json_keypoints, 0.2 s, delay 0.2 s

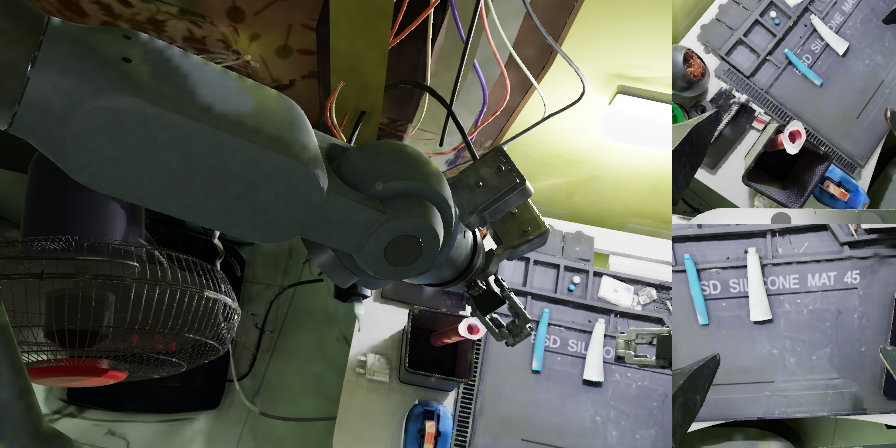R 319 -258 124, 3 1 -100, 3 -100 -1, 101. L 341 -59 203, 15 -43 -89, -76 -63 18, 101. Camera 102 56 974, 33 8 -94, 24 -97 0
{"right": {"points": [314.9, -258.8, 243.8, 316.8, -197.4, 124.3, 320.8, -318.5, 123.6]}, "left": {"points": [322.7, -7.3, 310.0, 295.2, -97.3, 214.2, 386.3, -21.4, 192.5]}}

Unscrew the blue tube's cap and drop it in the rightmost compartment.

{"right": {"points": [314.5, -261.6, 246.1, 316.5, -200.5, 126.3, 320.3, -321.8, 126.0]}, "left": {"points": [323.4, -7.0, 310.1, 295.7, -97.0, 214.2, 387.5, -20.6, 192.7]}}
